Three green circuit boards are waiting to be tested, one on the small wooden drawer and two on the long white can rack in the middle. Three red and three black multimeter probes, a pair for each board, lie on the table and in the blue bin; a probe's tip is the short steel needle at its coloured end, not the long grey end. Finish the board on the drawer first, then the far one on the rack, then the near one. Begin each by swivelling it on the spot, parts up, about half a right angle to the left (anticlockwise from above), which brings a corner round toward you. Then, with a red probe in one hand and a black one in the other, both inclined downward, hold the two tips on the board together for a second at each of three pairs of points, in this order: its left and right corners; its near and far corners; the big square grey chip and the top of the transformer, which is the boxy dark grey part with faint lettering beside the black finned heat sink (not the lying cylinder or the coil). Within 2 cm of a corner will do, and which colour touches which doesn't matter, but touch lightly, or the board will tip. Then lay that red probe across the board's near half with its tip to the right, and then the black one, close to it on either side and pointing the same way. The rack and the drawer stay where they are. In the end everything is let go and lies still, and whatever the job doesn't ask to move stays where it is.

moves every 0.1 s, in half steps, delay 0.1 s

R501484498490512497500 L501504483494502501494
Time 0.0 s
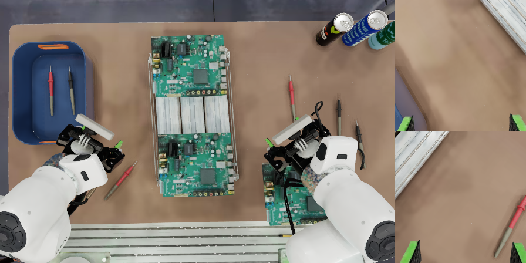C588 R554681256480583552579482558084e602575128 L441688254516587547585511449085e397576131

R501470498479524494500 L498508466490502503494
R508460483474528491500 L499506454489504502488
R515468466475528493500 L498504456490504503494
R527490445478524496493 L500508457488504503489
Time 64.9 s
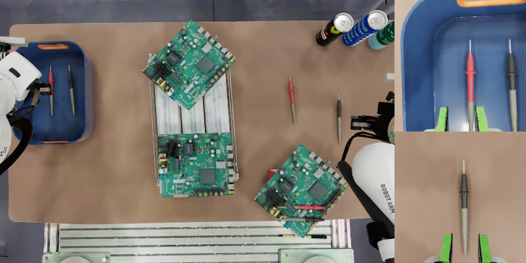C588 R608688262500598520600500499027e584578144 L393688285482595525598518503025e398580159

R503534502
R508526503
R505518504
R503514502
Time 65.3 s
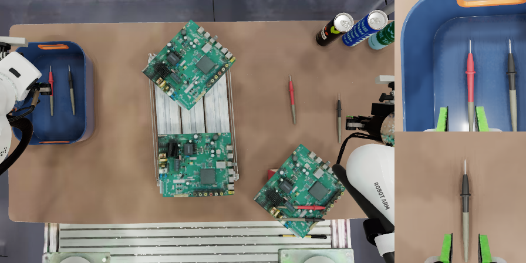C588 R608694262500598520600500499027e586577146 L393688285482595525598518503025e398580159

R503516502
R506514502
R506514502
R505512504
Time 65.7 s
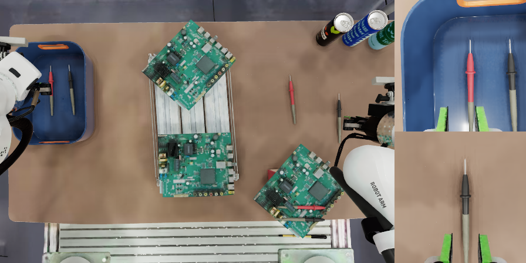C588 R608697262500598520600500499027e588577147 L393688285482595525598518503025e398580159

R503506502
R505502504
R504498501
R504498501
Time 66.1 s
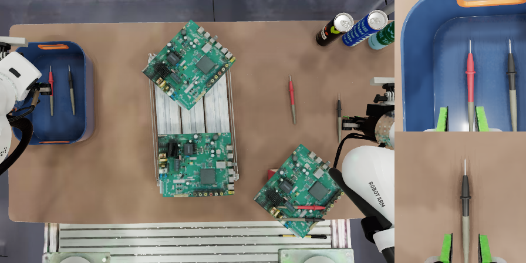C588 R608698262500598520600500499027e589577148 L393688285482595525598518503025e398580159

R504498501e508498499
R504498501e508498499
hold
hold
hold
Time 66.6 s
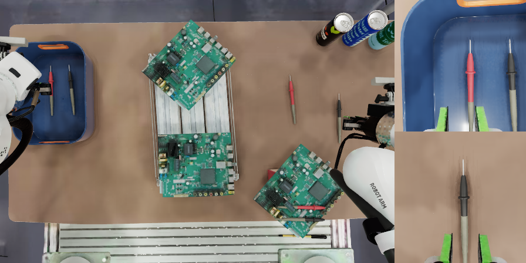C588 R608698263500598521600500498027e591577148 L393688285482595525598518503025e398581160

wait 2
R499520502 L500528500
R499540502500498500500 L501556498
R500548500 L500570500
R503538502500496500500 L499556502
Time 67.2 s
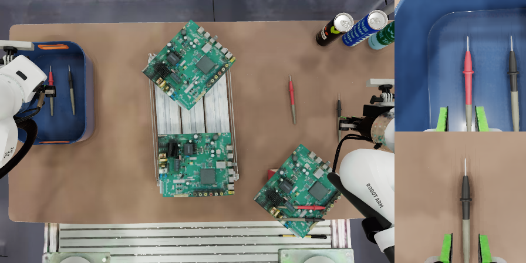C588 R608704262500598521600500499027e595577151 L393698284483595525598517502025e399582163

R502526501 L497536500
R499514502 L497518500
R502512501 L497518500
R500512500 L499518502
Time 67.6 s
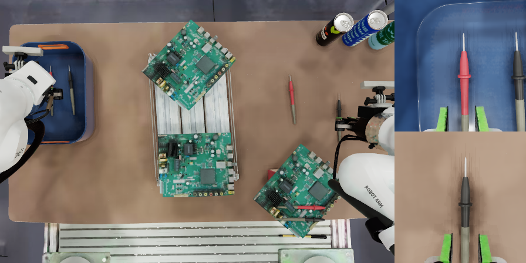C588 R608707263500598521600500501027e602577155 L393703284482595525598518502025e399583167

R498516499 L500522500
R503514500 L500520500
R502510501 L499514502
R502510501 L499512502
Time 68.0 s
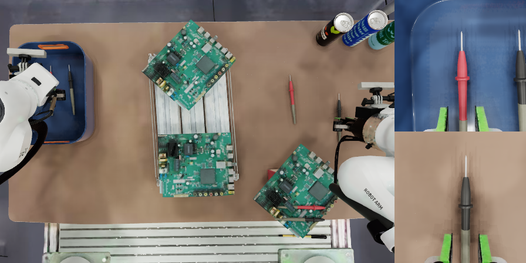C588 R608710263500598521600500501027e605578156 L393707284482595525598518502025e400584169

R502510501 L499516502
R503510500 L500514500
R500506500 L500508500
hold
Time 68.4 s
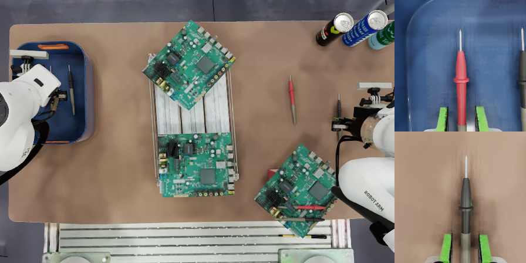C588 R608712263500598521600500501027e608578157 L393709284482595525598518502025e400585170

hold
hold
hold
hold
hold
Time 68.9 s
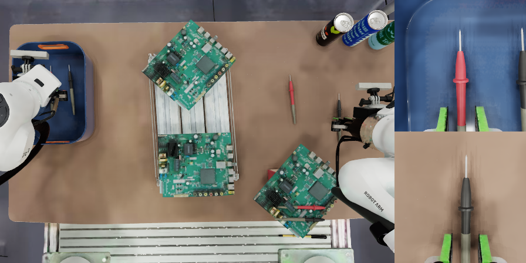C588 R608712263500598521600500501027e608578157 L393709284482595525598518503025e399585170

L500500500499500492500
L500502500501500483500
R500502500500500500495 L498502499501502478500
R500502500500500500495 L500502497501502478500
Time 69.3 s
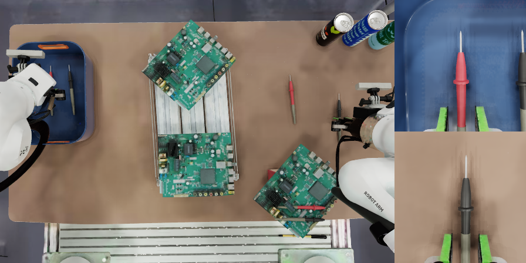C588 R608712263500598521600500501027e608578157 L392710285491596526600509503025e398585170

R500502500500500500493 L506500499500502487500
L504500501
R500502500500500500478 L504500501500500500476
R500502500500500500480 L503500500500500500476
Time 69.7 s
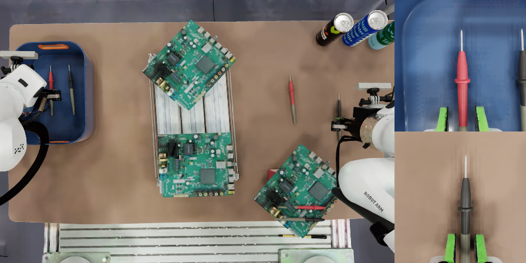C588 R608712263500598521600500501017e608578157 L393710284496597526600503502022e397585170

R500502500500500500483 L500500500500500500479
R500500500500500500490 L500500500500500500488
R500500500500500500490 L500500500500500500490
R500500500500500500490 L500500500500500500490
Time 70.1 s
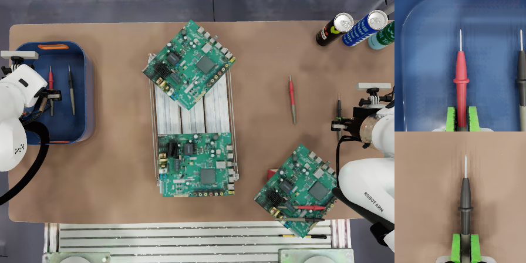C588 R608712263500598521600500501011e605578156 L393710284496597526600503502011e397584169

L500500500500500500490
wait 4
R502462501 L500468500
R500454500 L500468500
R498420496 L501444498
R492408494 L501438498
R501384498 L500420500
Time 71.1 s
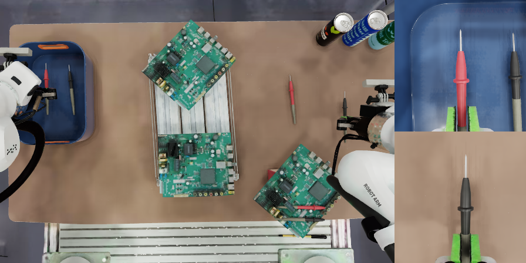C588 R608699263501598521600499500011e592577150 L393700285496596526600504502011e397582164

R484402501496502502490 L504416495497502500490
R472430501494504505490 L506426495
R456464509490506507490 L520446500493508500490
R445476513488508506490 L530460500490512500490
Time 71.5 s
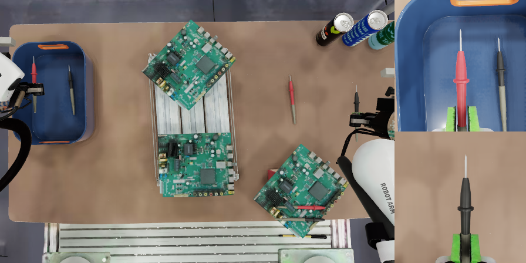C588 R603682264498598518600502498011e583578144 L394684284496597525600504500011e397580158

R432490516485510506490 L543478500487516500490
R434494518485510506490e546494535 L547486501488518503490
R438492518485508506490e558494539 L549492502485520504490
R437492520485508506490 L548490503485520504490
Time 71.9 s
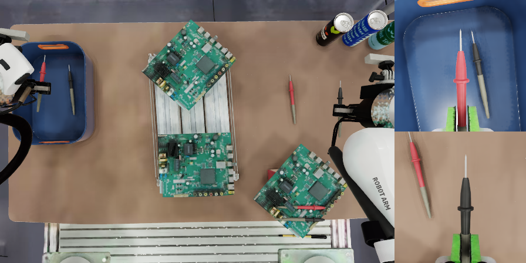C588 R589681267494599508599507490011e590578149 L403681284497599516599506487011e399580159

R435492519487508508490 L546488502486520505490
R435490519487510508490 L547490501486520505490
R437492517487510508490 L548490499486520505490
R434492518487508508490 L547490501485520506490
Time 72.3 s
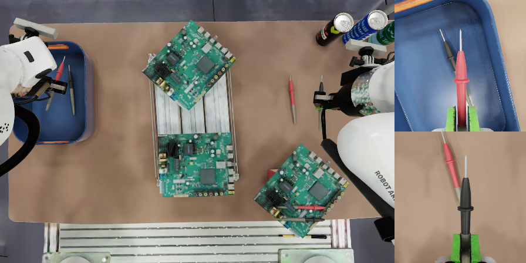C588 R576679271488599499598511483011e604579159 L413679284495600507596507472011e401582164

R435490516488508506490 L546488502487518508490
R437488517488508506490 L547488501487518508490
R434486518487506508490 L547488501488520509490
R435488519488506509490 L546490502488520509490
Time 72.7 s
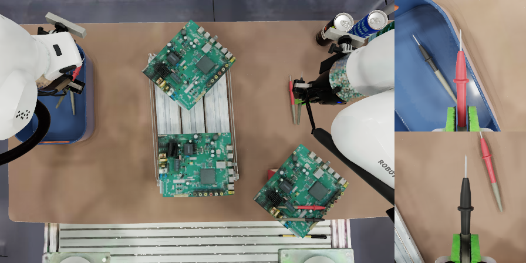C588 R562678275482598492596515476011e615585171 L423677284490599499590509458011e404585170

R438490518488508509490e501530551 L549490502488518509490
R437488517488508509490 L547488501488518509490
R432486516488506509490 L546488502488520509490
R434486520488508509490 L547488501488520509490
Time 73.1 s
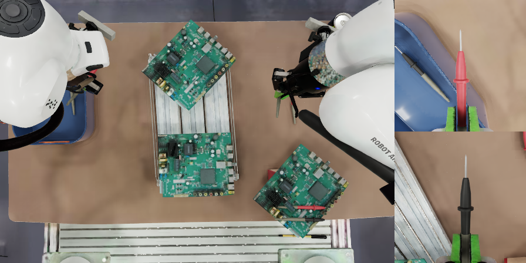C588 R548676278475596485593519469011e616591181 L433675283483598493583511445011e408589175

R437488520490508510490 L547490501490518510490
R435486519490506510490 L547490501490518510490
R435486519490506510490 L547488501490520513490
R437486517489506512490 L546486502490518513490
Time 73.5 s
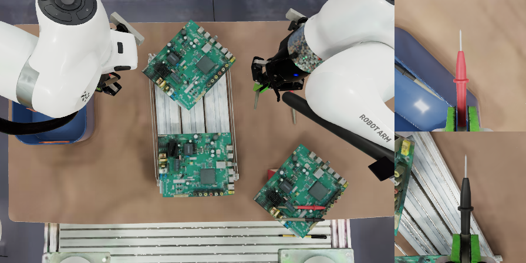C588 R535675282468592480590523463011e614598190 L442673283474596489573513433011e413593180

R462488511494504508490 L530492503495510506490
R470488510495502506490 L524494501495510504490
R468486509495502506490 L517496501494510505490
R458490509494502505490e474518518 L528496499494510508490
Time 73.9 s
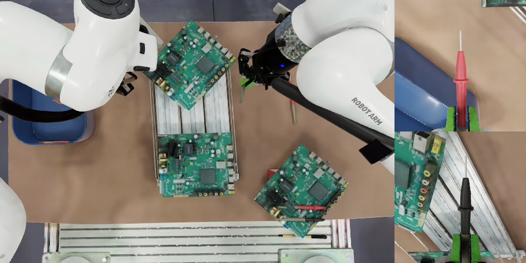C588 R527673284462590476587526459011e611603195 L447672284469594488567513427011e417597184

R471494508495502504490e479512511 L527498501496508505490
R484496505 L512504501499506502490
R489502502499502504490 L503508500
R490510503 L504514498499502502490
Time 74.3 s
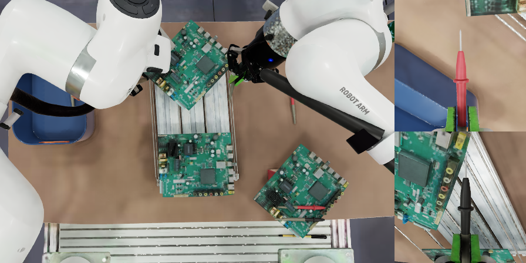C588 R523675285461588475587526457011e608606198 L451672284466593488564514425011e420600186

R489508502 L507514498
R489502502499500502490 L507510500499502502490
R490504503 L507510500
R489506504498500503490 L507510500499504502490
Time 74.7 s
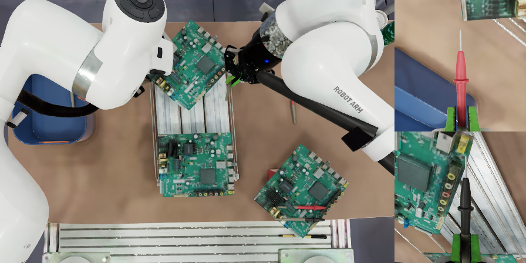C588 R521677286459588474586527457011e608607199 L452675284465593488563514424011e421600187

R495500504 L504506501
R498494503
R500490500
R500492497
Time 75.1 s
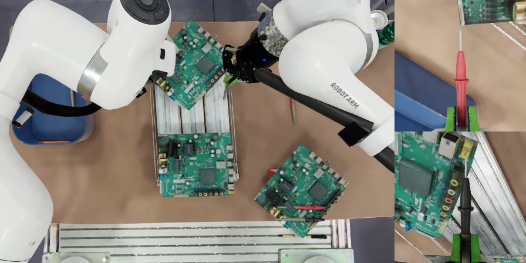C588 R520678286459587474586527456011e607609200 L452676284464593488563514423011e421601187

R500492497
R498494499
hold
hold
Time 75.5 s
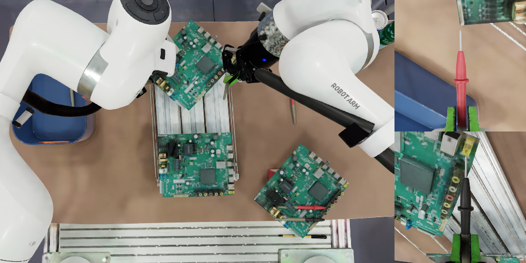C588 R520677286459587474586528456011e607608200 L452676284464593488562514423011e421601187

hold
R503504500 L503508500
R503510500500502500490 L506516499
R503508500 L504514501
R500508500 L504512501
R500506500 L504510501
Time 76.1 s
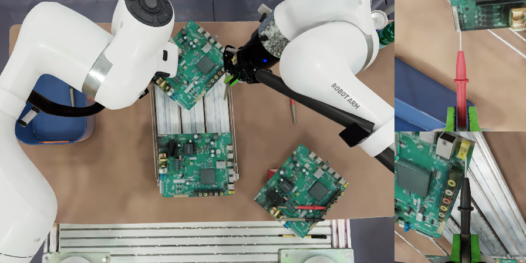C588 R521679286458587474585527456011e608608200 L453678284464592488562514423011e422602188

R502510501 L504514501
R502510501 L504514501
R500510503 L500508500
R497508500 L498506499
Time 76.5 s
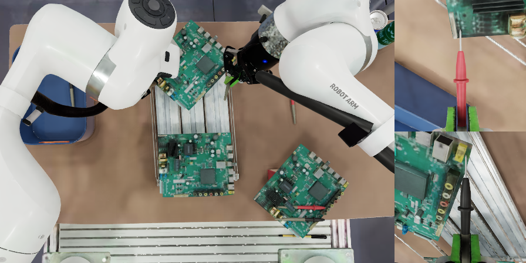C588 R521680286458587474585527456011e608609200 L454680284464592488562514423011e422602188

R497508500 L498508499
R497508500 L497508498
R497508498 L496508499
R497508498 L497508500
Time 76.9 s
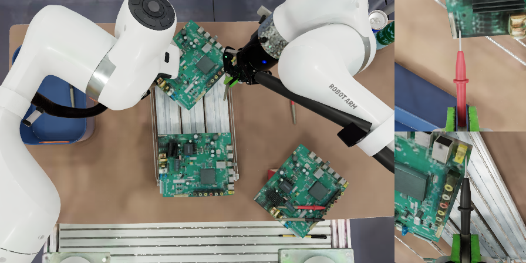C588 R521681286458587474585528456011e608609200 L453681284464592488562514423011e422602188

R498508499 L497506500
R500506500 L498504499
R500504500
hold
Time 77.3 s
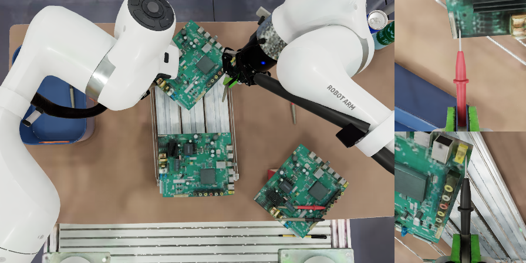C588 R520681286458587474585528456011e608609200 L453681284464592488562514423011e421602188

hold
hold
hold
hold
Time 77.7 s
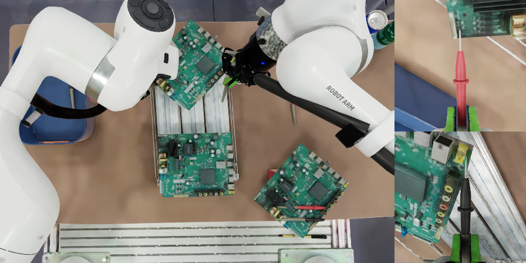C588 R520682286458587474585528456011e608609200 L453682283464593488562514423011e421602188

hold
R500502500
L500502500
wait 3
R498502499
L500500500
hold
hold
R495472504500504503490 L504470498502508501490
R490442510500506503490 L511438496500516503490
R474440521500508507490 L518438489501528506490
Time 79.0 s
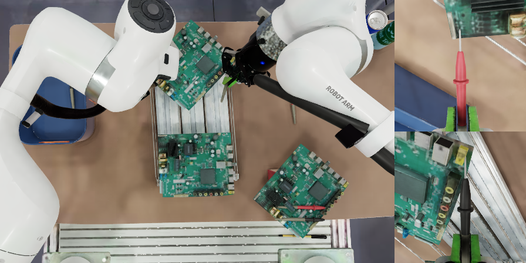C588 R519678287457587476584529453011e607609200 L454677284463592491558515420011e422600186

R464462528497512510490 L522466487500536507490
R454490538499514514490 L523498490501538508490
R456492542499514514490 L522494491504536508490
R457480537500514513490 L520482490505536506490
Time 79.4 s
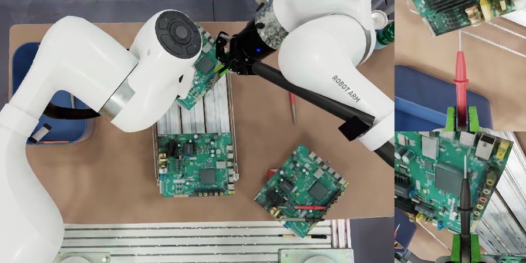C588 R512673294448583480576535446011e605612202 L460672281457590502534518408011e423597181

R455480536500514513490 L521482489504538505490
R455490539503516512490 L523492490504538505490
R455492539503516512490 L524496491505538504490
R454492538503516512490 L526498489506538502490
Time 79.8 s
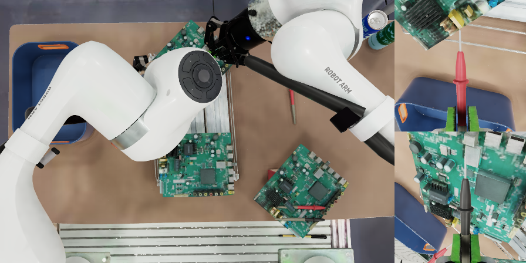C588 R503671302439579488567542438011e602616205 L466670279457589516506521402011e421592175

R454494538502516511490 L526498489506538502490
R455498539504516511490 L526502492506536502490
R454500538504516511490 L529504492504536501490
R457504533506514509490 L528504493506536499490
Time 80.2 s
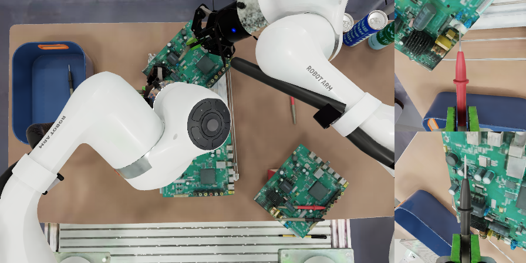C588 R494672309433574497555548432011e598620207 L472671277463588530479524405010e419587169

R465506529504512508490 L522502494506532499490
R475506523502510507490 L515502494503524500490
R484508515502506504490 L510510497502514501490
R491508508e487502500 L507516500503508500490
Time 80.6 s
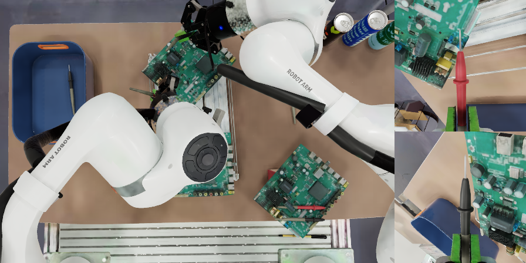C588 R489674314430571504549551429011e596623208 L476672276469587539463527411010e418585165

R491510506 L506518499503508500490
R492506504500502503490 L504514501500506500490
R494502505 L502508501500506500490
R496506505 L504508501500506500490
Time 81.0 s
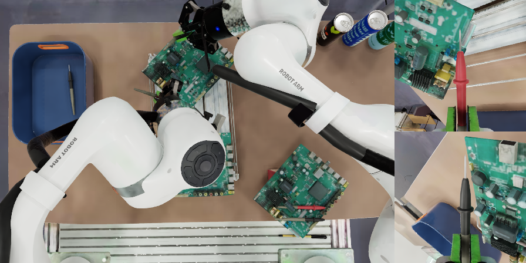C588 R488677315430571505548552429011e594624208 L478675276471587541459527413010e418585165

R495506504 L504514498502506501490
R492504504502502501490 L502510501
R493498502 L500502503
R497496500
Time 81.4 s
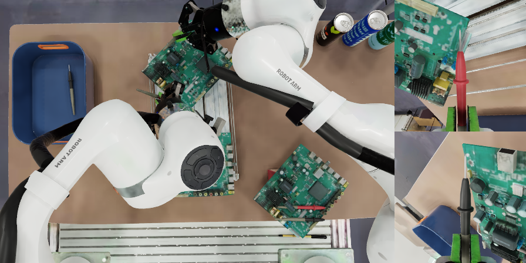C588 R487679315430571506547552429011e594624209 L478678276472587542457527414010e418585165

R500494500 L499496502
R500494500
R498494499
R498494499
R498494499
R500498500
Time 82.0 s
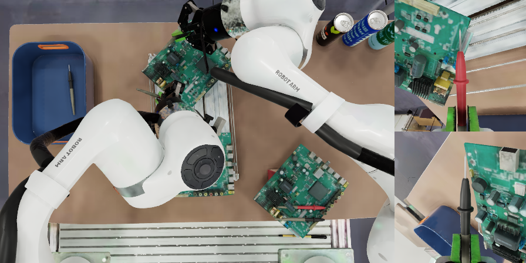C588 R487678315430571506547552429011e594624209 L478677276472586542457528414010e418585165

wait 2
R502506501 L502506501
R503512502 L503510500
R503512502 L503512500
R502508501 L504510501
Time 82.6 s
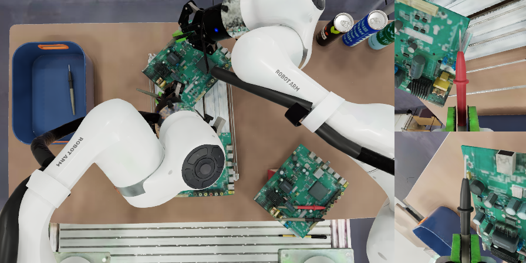C588 R488680315430571505547552429011e594625209 L478679276472586542457527414010e418586165

R500504500 L502508501
R498506499 L502508501
R497506500 L502508501
R494506501 L500506503
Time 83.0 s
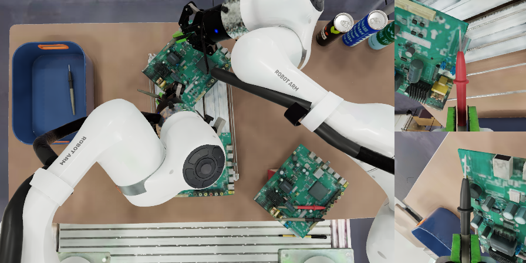C588 R488681315430571505547552429011e594625209 L479680276472586542457527414010e418586166

R494506501 L498506503
R494504501 L498506503
R499504502 L500504503
L502504501
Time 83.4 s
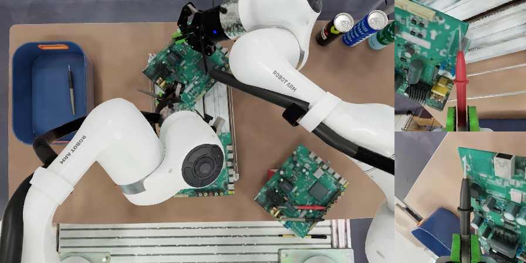C588 R487681315429571505547552429011e594625209 L478680276472586542457528414010e418586166

L502504501
L502504501
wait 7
R500500500 L498500499
L497500500
R500500500
R497502500 L497502500
hold
hold
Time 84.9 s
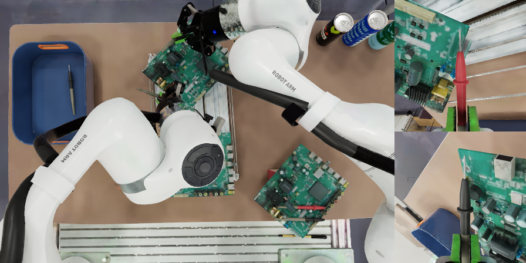C588 R487682315429571506547552429011e594626209 L478681276472586542457528414010e418586166

hold
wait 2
R508468493499496502490 L494470511501506498490
R515438486499494502490 L490440520503510500490
R534438468498484503490 L480440540506516499490
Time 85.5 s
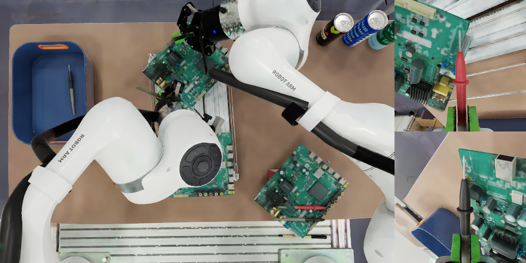C588 R488678315429570504548552429011e595624209 L477676279474586544454529416010e417586166

R545462454498478503490 L475468549506522502490
R549490452496478505490 L475496559507524500490
R546486452498478506490 L473490562508524499490
R541476446496476505490 L481482561508526499490
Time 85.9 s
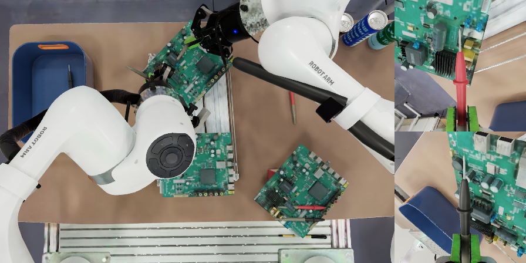C588 R497673307428569492557552437011e603620207 L471672290481584551441532426010e414585166

R542478444496474505490 L486486562508528499490
R538488443498474503490 L493496565508528496490
R532492439498472503490 L501498568508528496490
R514492458499484502490 L506496542504516498490
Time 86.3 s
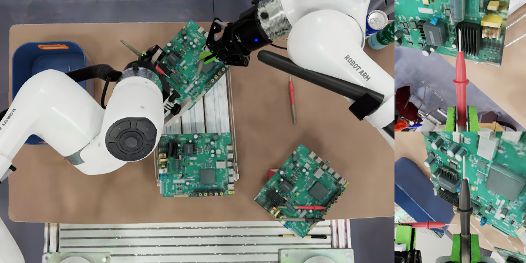C588 R506671295430567477567552447011e609618206 L469670302493581558428536441010e412586169

R508494463499484502490 L512498534504514498490
R505498461502482501490 L516496532504518498490
R507498455500480500490e502486491 L510500543504518495490
R507496475502490501490 L504502531501510498490
